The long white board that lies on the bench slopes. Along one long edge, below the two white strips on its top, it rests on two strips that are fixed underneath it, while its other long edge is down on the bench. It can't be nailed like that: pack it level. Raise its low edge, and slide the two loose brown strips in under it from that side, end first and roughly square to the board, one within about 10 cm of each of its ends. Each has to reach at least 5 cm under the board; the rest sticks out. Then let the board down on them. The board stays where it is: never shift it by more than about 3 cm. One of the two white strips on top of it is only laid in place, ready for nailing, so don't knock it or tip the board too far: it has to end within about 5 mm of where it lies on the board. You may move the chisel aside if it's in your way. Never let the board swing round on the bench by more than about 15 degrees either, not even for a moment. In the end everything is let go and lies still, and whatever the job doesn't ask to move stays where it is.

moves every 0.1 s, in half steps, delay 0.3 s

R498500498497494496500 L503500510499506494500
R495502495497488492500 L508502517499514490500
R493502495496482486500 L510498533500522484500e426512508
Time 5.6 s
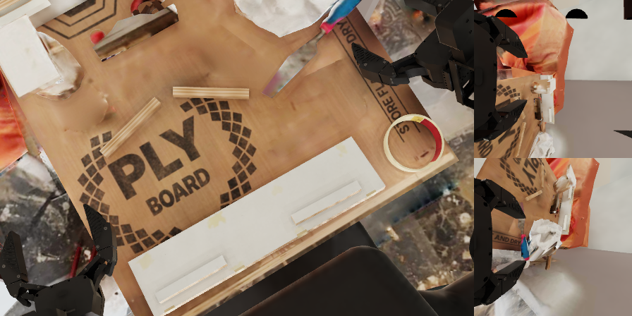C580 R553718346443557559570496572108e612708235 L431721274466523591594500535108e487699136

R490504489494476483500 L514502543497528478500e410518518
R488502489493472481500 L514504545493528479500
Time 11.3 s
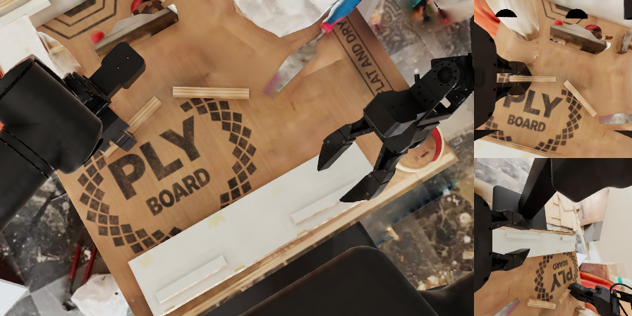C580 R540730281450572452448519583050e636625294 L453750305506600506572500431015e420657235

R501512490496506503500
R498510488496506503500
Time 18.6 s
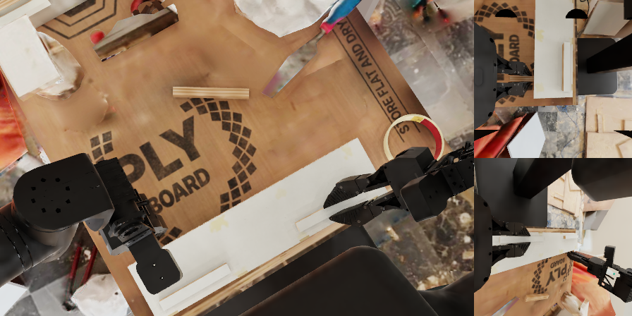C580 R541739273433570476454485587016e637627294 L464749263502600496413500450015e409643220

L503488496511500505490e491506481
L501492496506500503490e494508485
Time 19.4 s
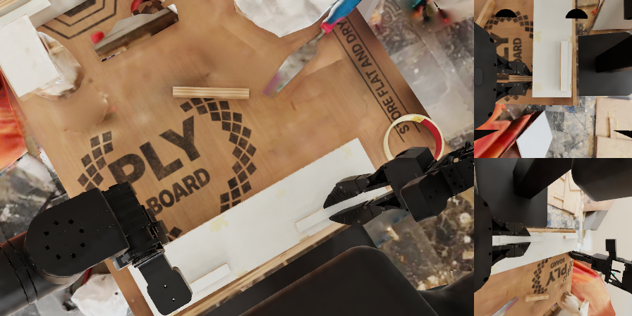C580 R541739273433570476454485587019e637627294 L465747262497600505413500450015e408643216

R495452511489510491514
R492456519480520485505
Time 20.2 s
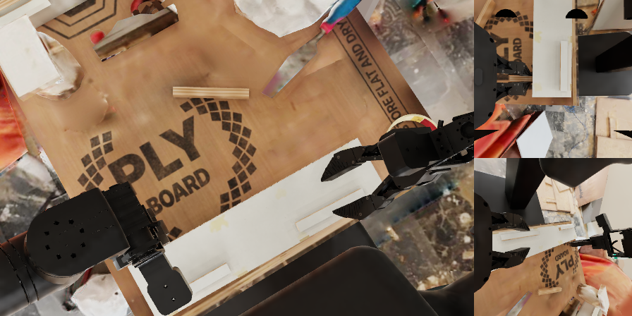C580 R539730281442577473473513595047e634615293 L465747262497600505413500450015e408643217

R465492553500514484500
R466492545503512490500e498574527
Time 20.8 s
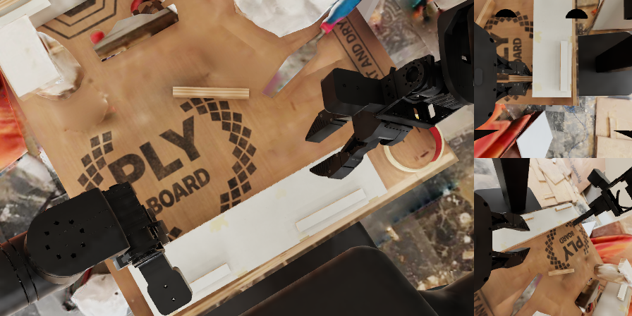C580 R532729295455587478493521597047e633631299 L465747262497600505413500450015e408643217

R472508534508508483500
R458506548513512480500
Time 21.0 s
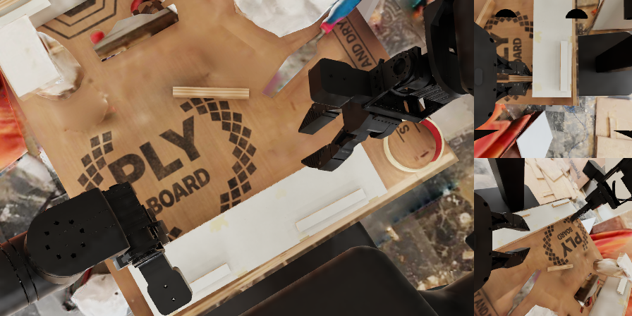C580 R528728298456588481498520598047e629630303 L465747262497600505413500450015e408643217

R448504551516506482500
R444504548516504484500
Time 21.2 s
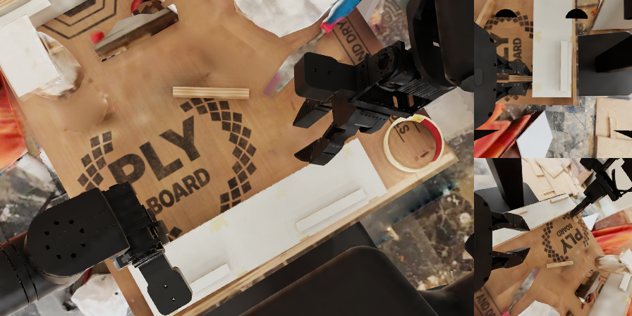C580 R525729302462591485504517598047e616619310 L465747262497600505413500450015e408643217

R449504543514504486500
R447504539513500490500
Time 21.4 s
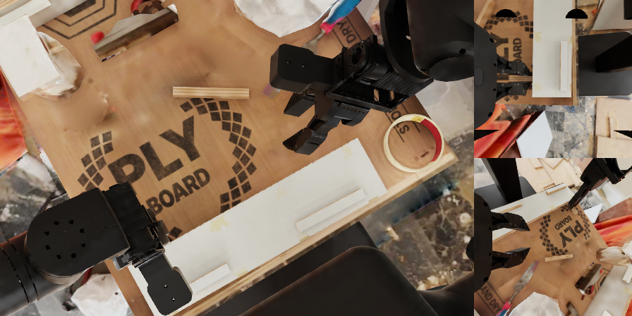C580 R520729307468594491507512599047e604613314 L465747262497600505413500450015e408643217

R443504544511498492500
R441502544509498493500
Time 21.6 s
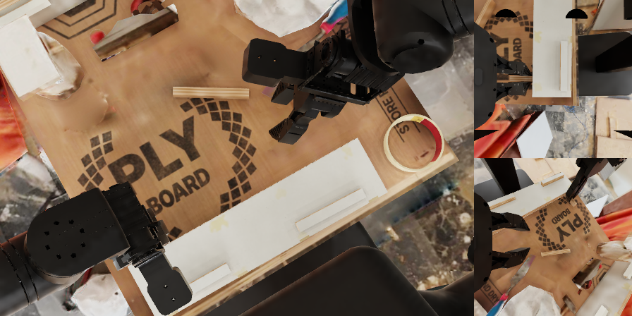C580 R515730311472596496509507599047e594610316 L465747262497600505413500450015e408643217

R458500532507498495500
R465502525503496496500e460506505
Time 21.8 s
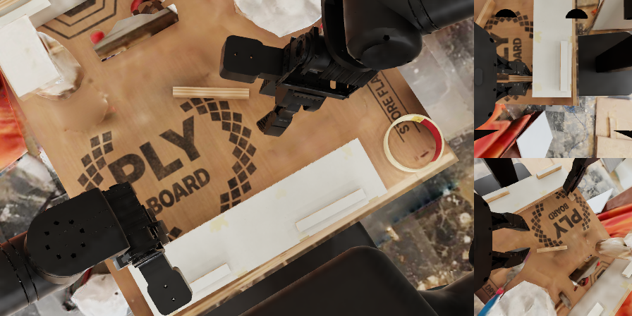C580 R511730314474597499508504600047e587609316 L465747262497600505413500450015e408643217

R468502520502496498500e466510505
R466500521502496500500
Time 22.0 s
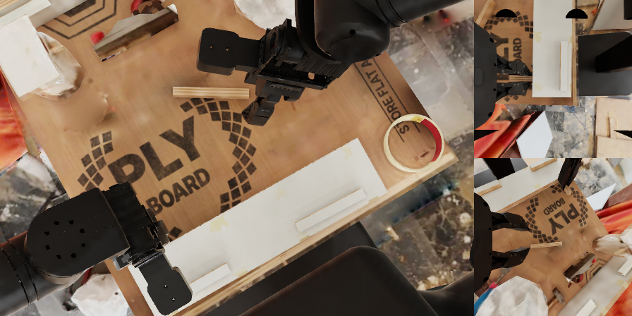C580 R506730318476597501507501600047e581608317 L465747262497600505413500450015e408643217

R476500515
R480500515502498498500
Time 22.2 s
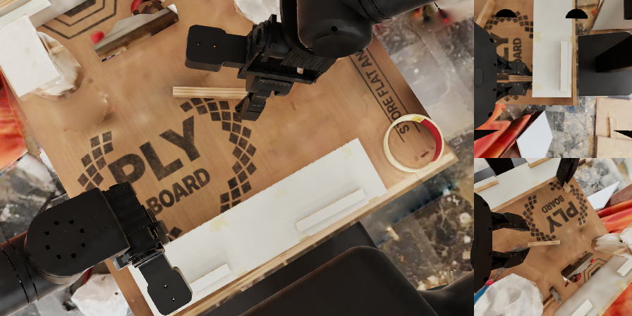C580 R503730320477597501506500600047e577608317 L465747262497600505413500450015e408643217

R483500512
R485498510500498500500
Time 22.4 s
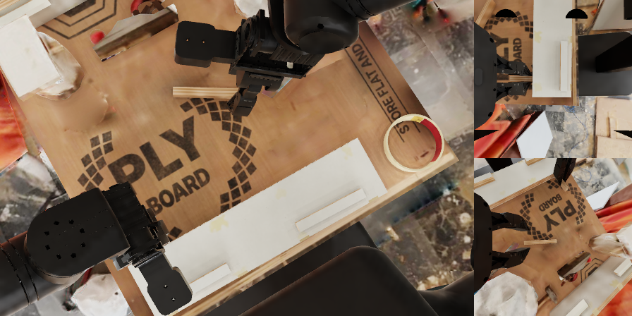C580 R500731321478597501505500600047e574609317 L465747262497600505413500450015e408643217

R487500510
R487500510500498500500
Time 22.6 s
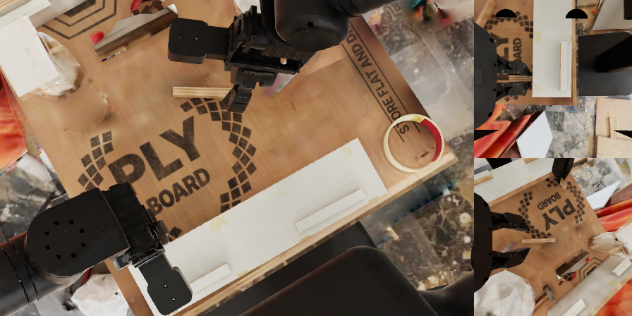C580 R499731322479598501504500600047e572609317 L465747262497600505413500450015e408643217

R487500510
R491498507
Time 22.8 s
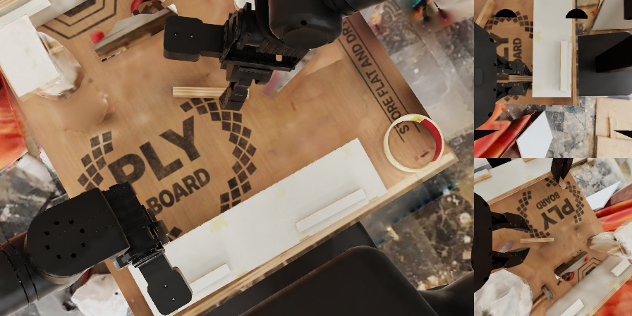C580 R497731323478598500503500600047e571609317 L465747262497600505413500450015e408643217

R494498503
hold
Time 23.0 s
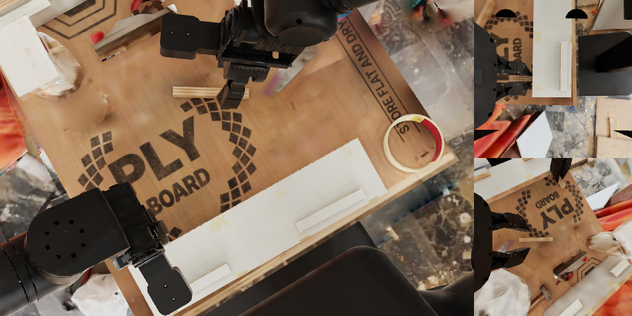C580 R496731324479598500503500600047e570609317 L465747262497600505413500450015e408643217

hold
hold
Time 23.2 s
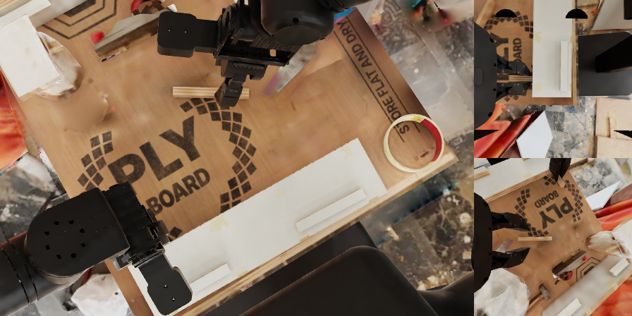C580 R496731324479598500503500600047e569609317 L465747262497600505413500450015e408643217

hold
R500516502501498492494
R500534500502498484494
R497550496499500480495
R498550498499500480500
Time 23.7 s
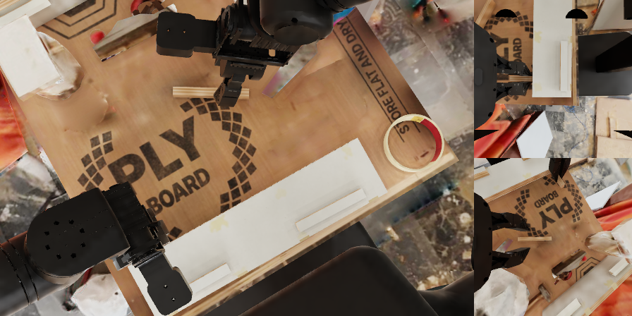C580 R496732325481598501502500600047e567610316 L465747262497600505413500450015e408643217

R500542500500500484500
R502534500501500492500e479536507
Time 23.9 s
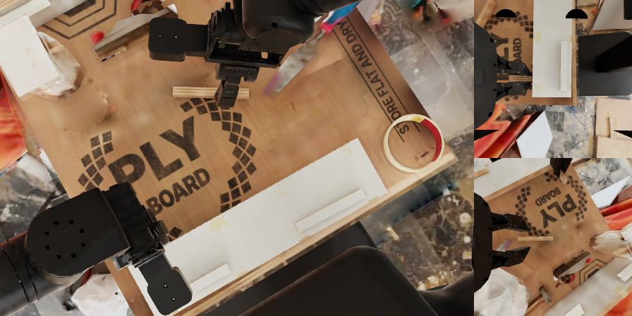C580 R496736324488599501502500600043e560612316 L465747262497600505413500450015e408643217

R502530500e498536512
R500526498
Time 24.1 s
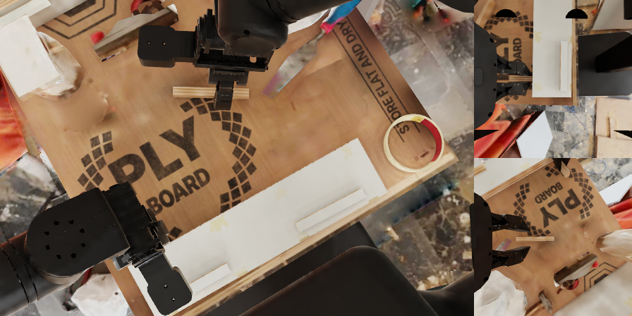C580 R495741324493600500502500600042e555614315 L465747262497600505413500450015e408643217

R500520500
R498516502
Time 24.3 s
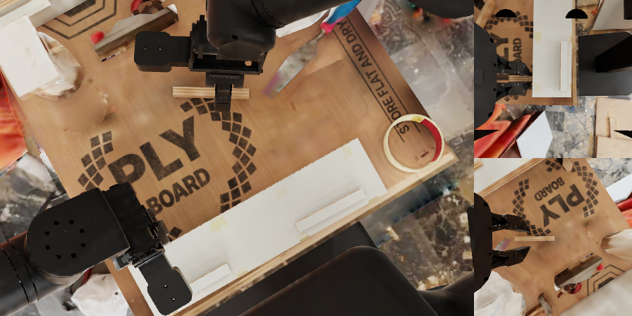C580 R496744324495600501502499600042e553617316 L465747262497600505413500450015e408643217

R498514502
R501516504500500498500e503526508
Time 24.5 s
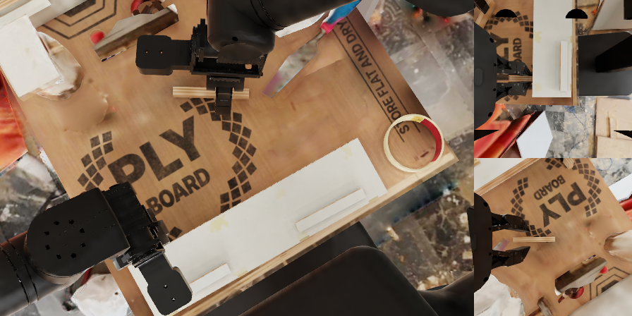C580 R496746324495600500502500600042e553619317 L465747262497600505413500450015e408643217

R500512502e505526509
R498510498498502500490
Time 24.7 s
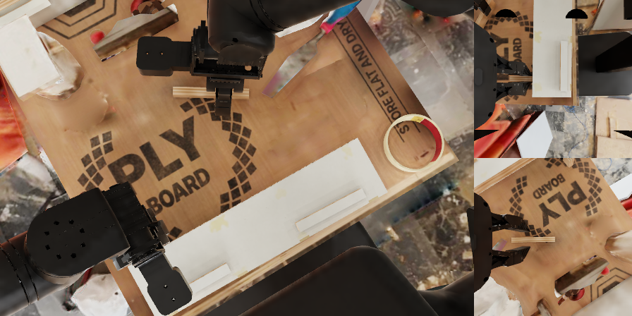C580 R496747324495600500502500600042e553621317 L465747262497600505413500450015e408643217

R498506500500500502490
R501502504500500500481
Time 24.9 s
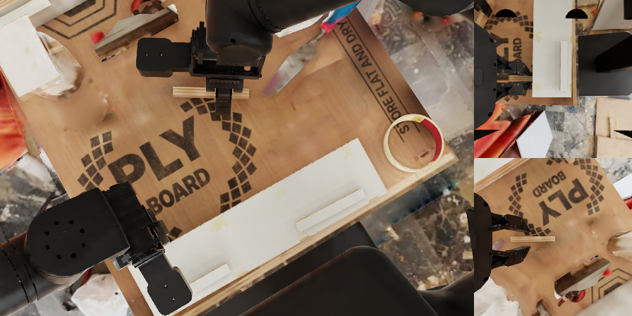C580 R496749324496600500502500600042e553623318 L465747262497600505413500450015e408643217

R500500502500500500486
R500500502500500500469
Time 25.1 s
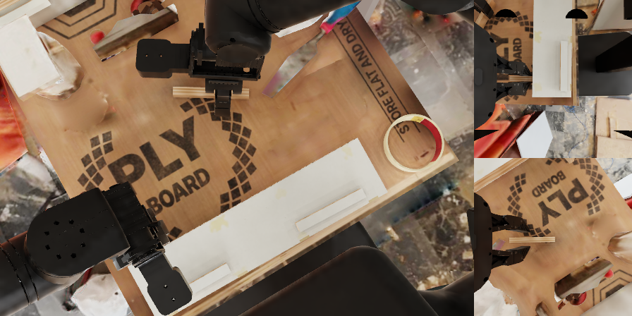C580 R496749324496600500502500600035e553624318 L465747262497600505413500450015e408643217

R500502500500500500475e509512505
R500502500500500500485e509512505
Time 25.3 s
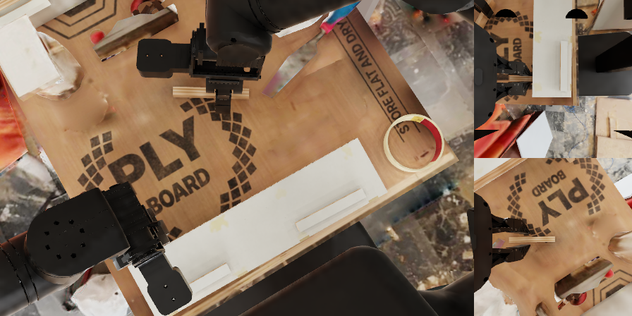C580 R496749324496600500502500600024e553624318 L465747262497600505413500450015e408643217

R500502500500502500485
R500502500500500500485
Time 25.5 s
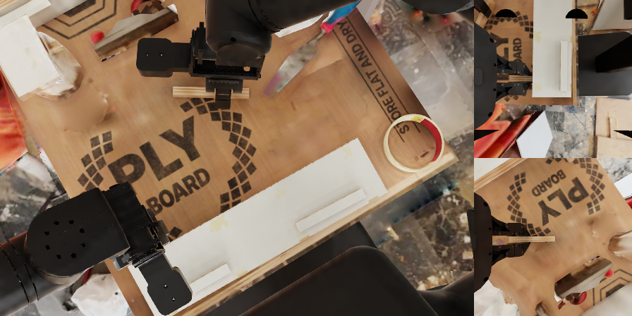C580 R496749324496600500502500600015e554625319 L465747262497600505413500450015e408643217

hold
R500478500500498500490
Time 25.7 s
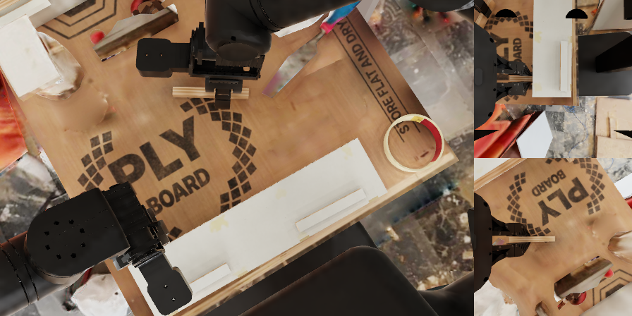C580 R496749324496600500502500600015e554625319 L465747262497600505413500450015e408643217

R500456500500494500490
R499448504502478502490
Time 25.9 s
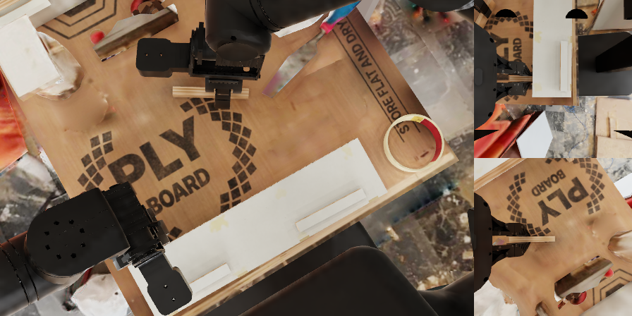C580 R496749324496600500502500600015e554625319 L465747262497600505413500450015e408643217

R497454506502464502490
R498464498500460500490
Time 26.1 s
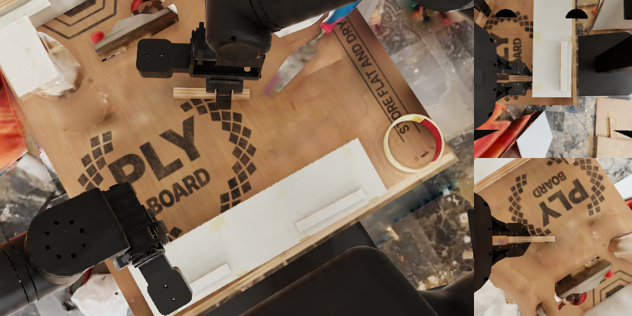C580 R496745323496600499497500600015e555622318 L465747262497600505413500450015e408643217

R493468495502462502490
R495476491502462502490e520488501
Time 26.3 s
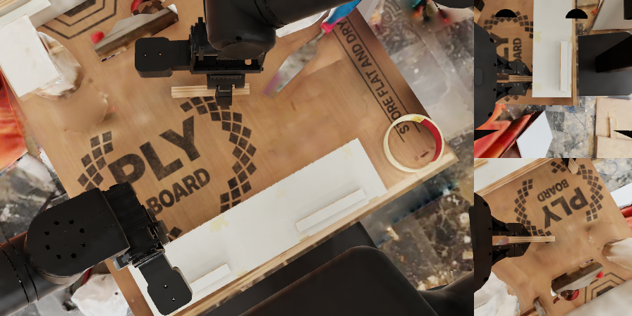C580 R496742323496600499487501599015e556619318 L465747262497600505413500450015e408643217

R500482488500460502490e523492503
R502488488500460502490
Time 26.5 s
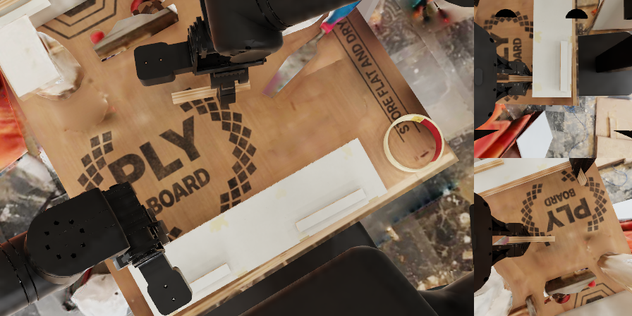C580 R496739323496600499473500596015e557617317 L465747262497600505413500450015e408643217

R505490489500460502490
R507492491500460502490
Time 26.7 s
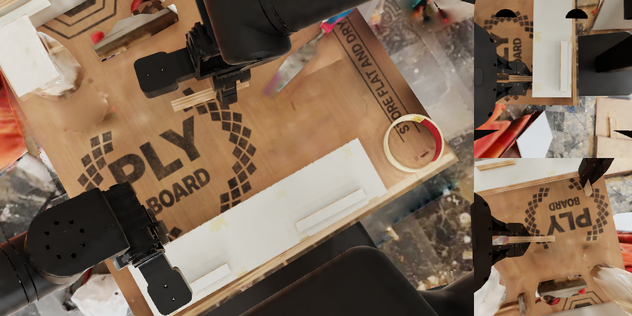C580 R496737321496600498459500591015e559616317 L465747262497600505413500450015e408643217

R507494493500462502490
R509494493500462502490
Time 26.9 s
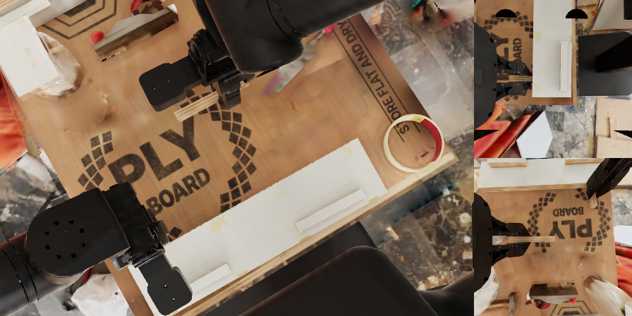C580 R496737320496600497445500584015e560615317 L465747262497600505413500450015e408643217

R511494494501462504490
R516496498503462504490
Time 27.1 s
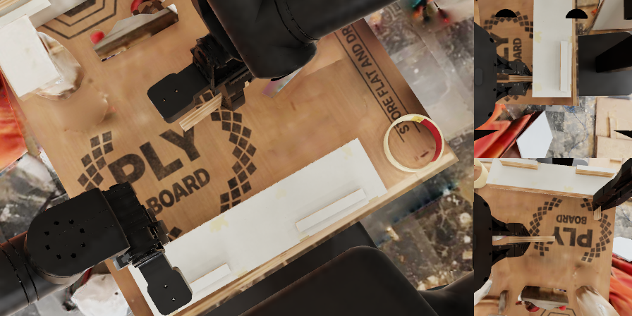C580 R498736318496600496431501572015e562613317 L465747262497600505413500450015e408643217

R518498502503462504490
R521498503500460502490e537502507
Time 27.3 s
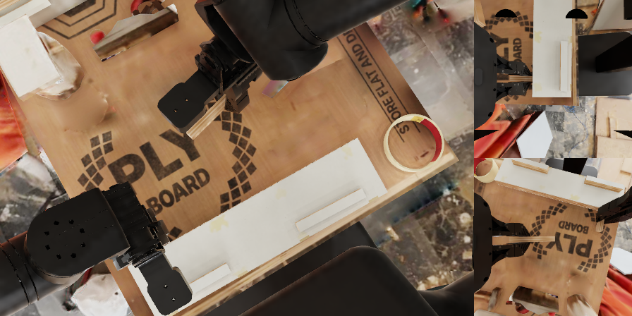C580 R499736317496600495423500564015e564612317 L465747262497600505413500450015e408643217

R525498505500462502490e539504507
R527498506501462504490
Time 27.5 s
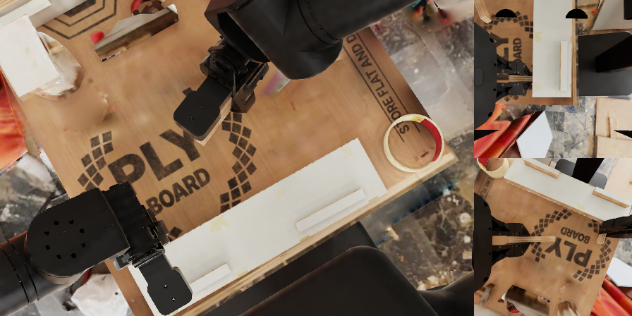C580 R501736317496600495413499549015e567611317 L465747262497600505413500450015e408643217

R531500508503462504490
R534500514502462502490
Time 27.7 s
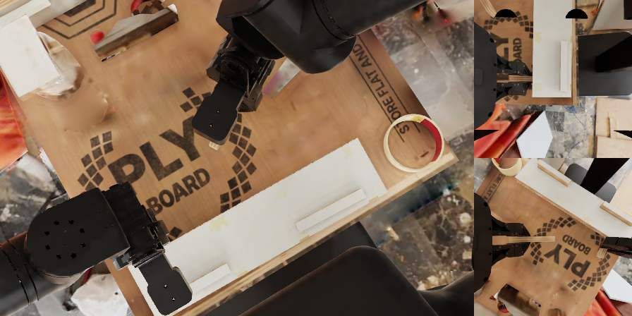C580 R504736317497600494406499535015e571612318 L465747262497600505413500450015e408643217

R536500511502462502490
R537502517502464502490
